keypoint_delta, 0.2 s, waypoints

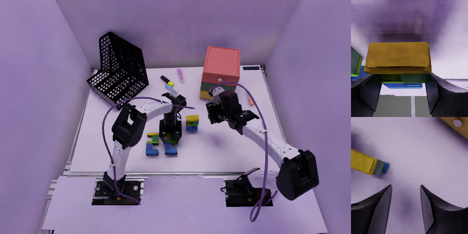R 162 804 499, -33 66 68, 90 0 43, 43. L -47 923 412, 0 97 -24, 100 1 1, 62. Camera 952, -2 86 52, 100 2 0

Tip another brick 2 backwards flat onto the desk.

R500500500497501498505501502 L499507500490500500512500500
